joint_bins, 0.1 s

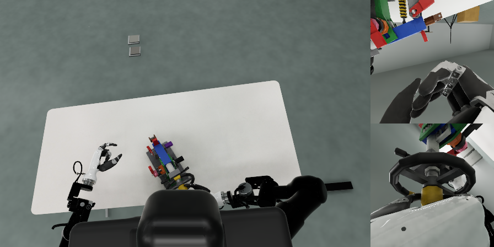R joints 42 -41 -12 108 70 15 -22, 207 -14 183, 61 77 16, -50 54 -67, 30, tips -36 119 222, -30 166 204, -40 120 159, -60 125 150, -80 130 142. L joints 20 34 -85 -109 75 2 -1, 380 247 209, 47 -88 -1, 88 47 4, 42, tips 36 115 225, 30 174 207, 41 123 159, 61 128 151, 82 135 145. Camera 22 -29 1224, 41 -1 -91, -6 -100 -2

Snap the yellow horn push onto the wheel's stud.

127 127 127 129 127 129 129 0 128 128 128 128 128 128 128 128 128 128 128 128 128 128 128 128 128 128 128 128 128 128 121 128 128 128 128 128 128 128 128 128 128 128 128 128 128 128
